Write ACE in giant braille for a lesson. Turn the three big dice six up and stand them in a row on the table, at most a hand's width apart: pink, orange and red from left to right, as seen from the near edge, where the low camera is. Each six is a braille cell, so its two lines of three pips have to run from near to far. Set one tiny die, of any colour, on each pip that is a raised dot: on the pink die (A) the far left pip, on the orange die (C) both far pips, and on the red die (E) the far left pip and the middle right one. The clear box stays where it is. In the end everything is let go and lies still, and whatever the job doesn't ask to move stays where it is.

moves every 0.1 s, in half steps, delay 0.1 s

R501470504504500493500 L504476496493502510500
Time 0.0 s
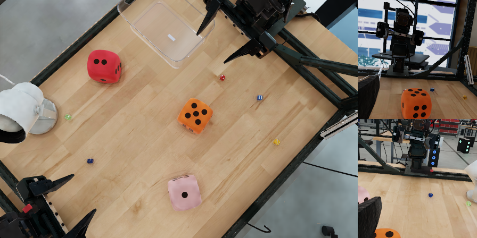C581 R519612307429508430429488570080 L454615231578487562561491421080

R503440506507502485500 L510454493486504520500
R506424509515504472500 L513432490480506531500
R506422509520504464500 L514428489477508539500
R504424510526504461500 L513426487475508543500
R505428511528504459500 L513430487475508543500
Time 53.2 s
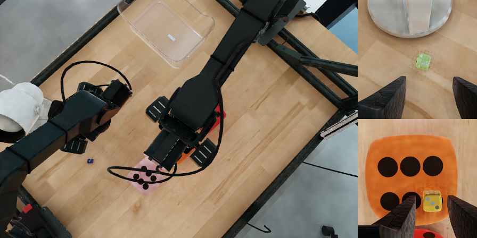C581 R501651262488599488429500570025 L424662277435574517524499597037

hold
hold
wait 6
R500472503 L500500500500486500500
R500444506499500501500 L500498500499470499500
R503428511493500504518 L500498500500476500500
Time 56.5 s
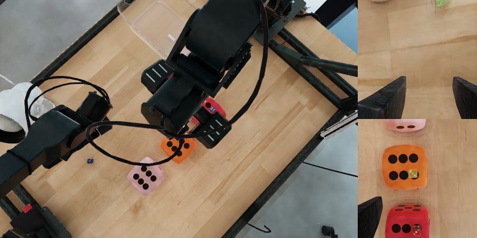C581 R501619270479595477430502571078 L428661260464593507580527554037

L513498465486568477500
L512498466492570477500
L512500463495570477500
L513498465499570479500
L513498462502570482500
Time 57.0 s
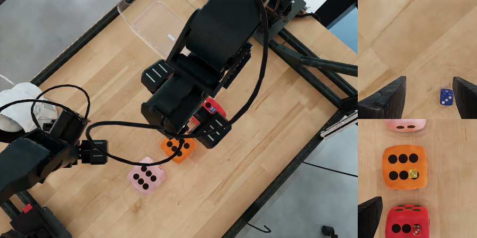C581 R501619270479595477430502571078 L431660253487599510599512503037

L513496459506566483500
L509498466507550487500
L508500473507536490500
L504500487503518494500
L501500496501506499500
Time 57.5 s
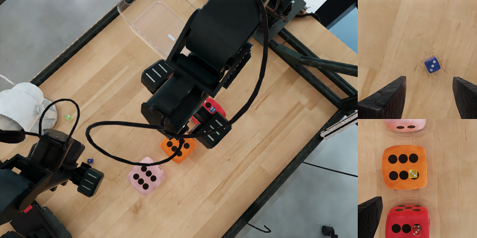C581 R501619270479595477430502571078 L433660243508598516589500454037

hold
hold
hold
hold
L503512500500480500500
L506524503497460500500
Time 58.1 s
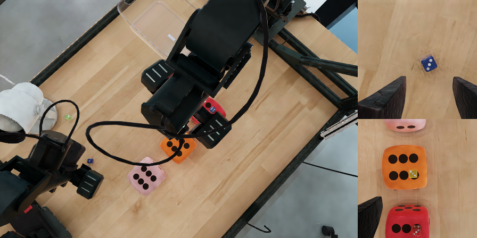C581 R501619270479595477430502571078 L434660243509598516589500454037

L507532504499442499500
L504532504501436499500
L504530504501448499500
L503528503500462500500
L501524504500482500500
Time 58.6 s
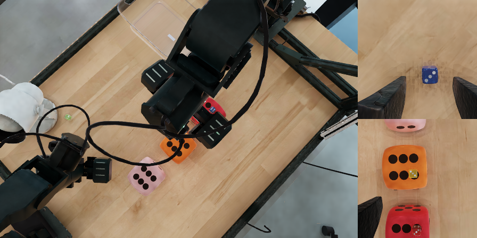C581 R501619270479595477430502571078 L435666244502598518600499496037

L500520503
L500516503500500500471
L501512501500502500471
L501506501500500500482
L500502500500500500495
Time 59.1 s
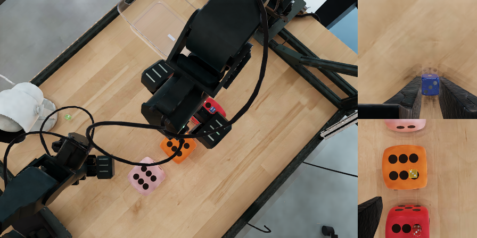C581 R501619270479595477430502571078 L435671245500598519600499503013

hold
hold
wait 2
L510470496501506499490
L520438495507512496490
L560416487509538494490
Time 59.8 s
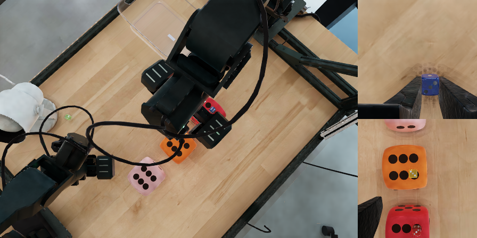C581 R501619270479595477430502571078 L436667244501598520600499500013

L589416477507562496490
L614424471503576500490
L618436469496576507490
L612448472496566507490
L601454475499554504490
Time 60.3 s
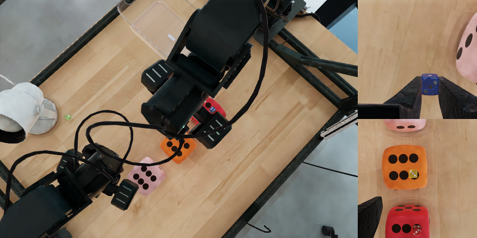C581 R501619270479595477430502571078 L460649239512598517586499448013

L571476481499536504490
L548494487497522503490
L520504495499510501490
L507502499
hold
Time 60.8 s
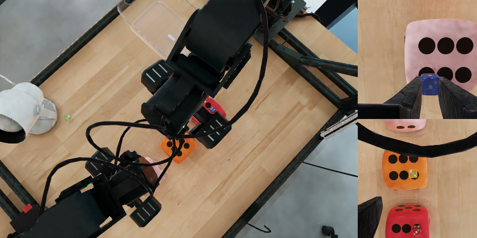C581 R501619270479595477430502571078 L473645235513598513571500429013

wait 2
L500512500
L499528499
L499528499
L499520499
L501512499
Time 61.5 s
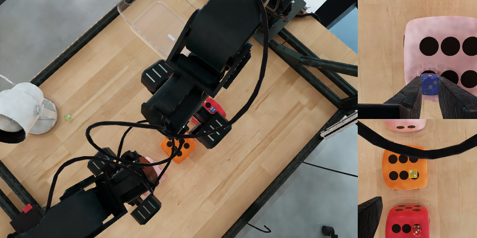C581 R501619270479595477430502571078 L473650235513598513571500429013

L501508499
L500504500499500501516
L499504501499498501516
L500502500500500500513
hold
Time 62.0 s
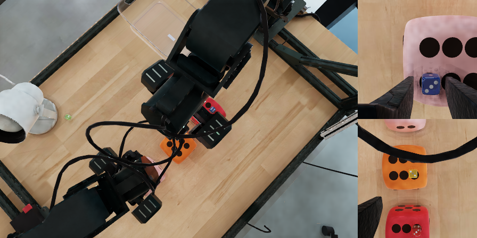C581 R501619270479595477430502571078 L473651235513598513571500429026

hold
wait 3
R507470521493500504500 L491472506501494499500
R513440543487500510500 L481444512506488497500
R517416561483502517500 L457466533510462502500
R523406567480502519500 L434504550513438507500
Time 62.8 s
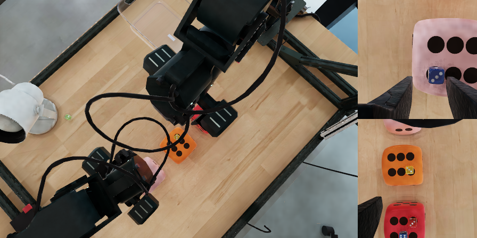C581 R502614274476593473430503571078 L472646236513598514573500432027

R517422555483502517500 L428524555514426509500
R512444541487502513500 L434524553517426509500
R505476520494502506500 L437526550518426510500
R501494507 L438528548521428510500
L440524547525430509505
